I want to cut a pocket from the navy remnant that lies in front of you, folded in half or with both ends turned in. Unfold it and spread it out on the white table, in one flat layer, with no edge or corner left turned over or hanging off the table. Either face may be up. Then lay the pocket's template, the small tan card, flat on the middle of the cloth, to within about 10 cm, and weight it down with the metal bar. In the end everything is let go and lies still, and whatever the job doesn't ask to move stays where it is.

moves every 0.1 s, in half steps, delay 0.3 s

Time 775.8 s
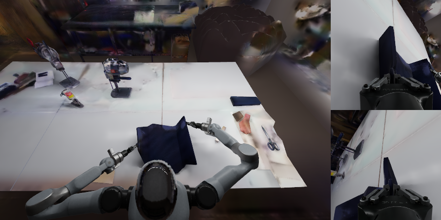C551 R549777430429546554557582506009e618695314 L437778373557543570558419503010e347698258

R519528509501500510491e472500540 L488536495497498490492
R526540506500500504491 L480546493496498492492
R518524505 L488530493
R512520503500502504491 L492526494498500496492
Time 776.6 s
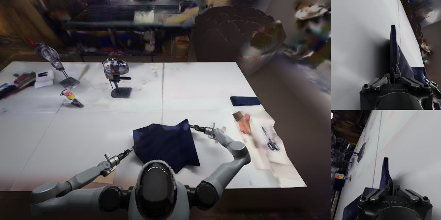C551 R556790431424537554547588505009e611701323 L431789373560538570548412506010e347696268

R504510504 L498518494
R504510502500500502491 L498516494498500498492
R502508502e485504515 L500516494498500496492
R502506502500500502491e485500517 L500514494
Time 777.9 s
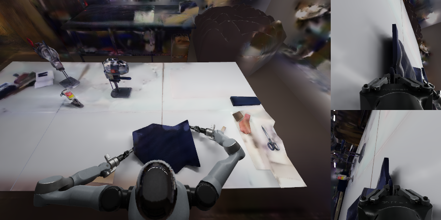C551 R558794431424536554545589505009e606703328 L430794373561537570545411508010e347695275

R500500500500500500540 L500500500500500500540
R500500500500500500540 L500500500500500500540
R515484489500500500540 L487482487500500500540
R529470474500500500533 L476464471500500500540
R552458471500502502521 L464450466502496500540
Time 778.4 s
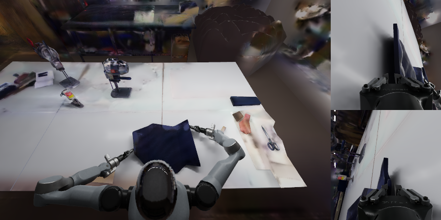C551 R558793432424536554545589505036e607702327 L430794372561537570545411508036e347695270

R562454470500502502511 L464444464502498500540
R567460476493508488500 L462452462490488503526
R569464480489514477500e537420446 L462462460479478509513e547516355
R563458482489514477500e533422444 L473462454477476509500e556514366
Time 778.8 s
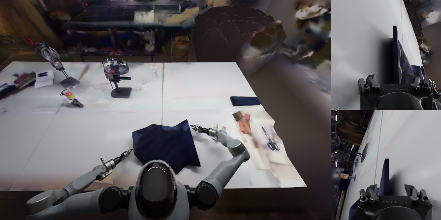C551 R565786426423535553544590505069e612695322 L424786364561538569545411509089e350697249

R563468480487514477500 L477458457479476509500
R565470482486516475500 L475466451477478511500
R565470482488514475500 L473470448475478512500e553500421
R565474482489514477500 L469482446475478512500e554510429
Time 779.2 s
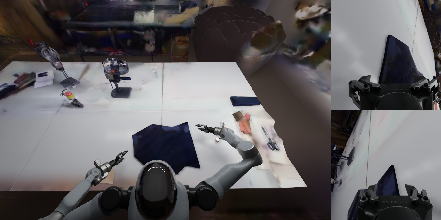C551 R579781422437554555560579491069e618683312 L415781354545555570548419533102e359699223

R569484482489514479500 L469488450479478511500
R567490482489512479500 L469500452479478509500
R571498482489514479500 L469510450477478509500e534514464
R567504482489514477500 L469514456477478511500e523532479
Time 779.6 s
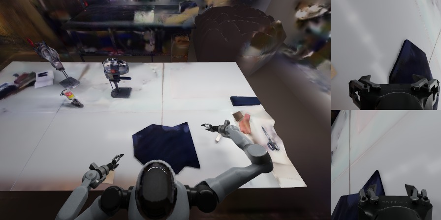C551 R592777419454570555573565478069e621674303 L408779343528572564546432556102e369699210

R565510480486514475500 L476510465477476511500
R561510484484516473500 L478512465475476512500
R557510487484516471500 L478516465475478512500e479526525
R557514487484514469500 L476522461473476512500e478534529
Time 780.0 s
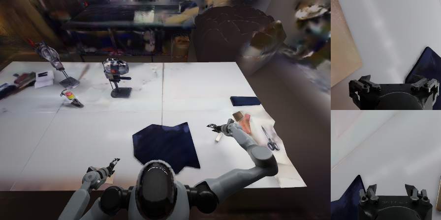C551 R607778415474582551580548464069e621670300 L401782333512584552539448576102e372700206

R561520484484514469500 L478522463475476510500
R536512492491508483500 L491512479486488505500
R530514492493508486500e502512504 L491514481488490505500
R541518487491510483500e504518506 L482520473484484507500
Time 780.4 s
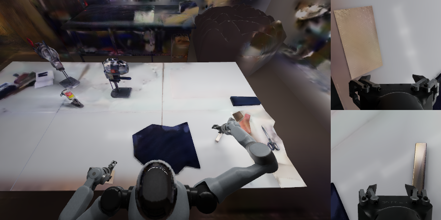C551 R620781412499590543583525450069e619666302 L395787324496594535528468590102e367703212

R535516490493510486500 L484518475484486507500e476504536
R526510494495508490500 L489512483488490505500
R520508497496504492500 L489510489492492502500
R522508497496504492500e508522500 L487512487492492502500
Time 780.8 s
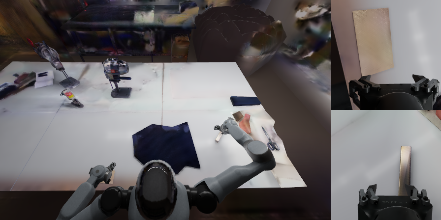C551 R627784409511592537582513444069e618666305 L393790319490596524521478595102e362703218

R522508495496504492500e512528495 L487510487492492502500
R514508495498504496500 L489508489494494502500
R516508495498504496500 L491508490494494502500
R516508495498504496500 L491508490494494502500e487490519
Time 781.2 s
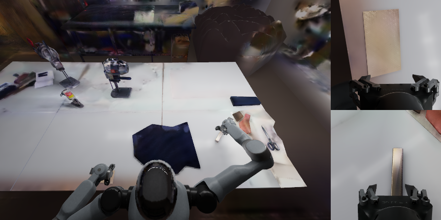C551 R630786409517592534582506442069e617668306 L391792317487597519517484597102e360703222

R514506497498504494500e508520498 L492506492494494502500
R514504497498504494500e510522495 L492506492496494502500
R510506497 L494504492496496502500
R510504495 L496504494
